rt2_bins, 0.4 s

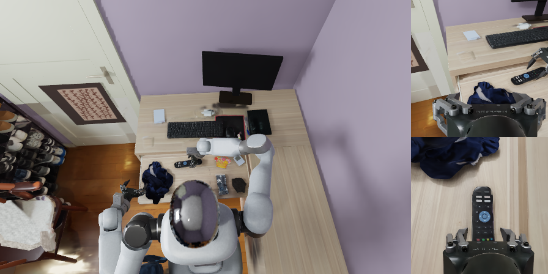R 470 65 30, 7 39 -92, 99 7 10, 65. L 300 344 217, 78 -20 -59, -27 -96 -2, 102. Camera -112 -31 1473, 47 -2 -88, -6 -100 -1

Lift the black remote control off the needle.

0 128 128 120 128 128 128 94 128 128 128 128 128 128 0
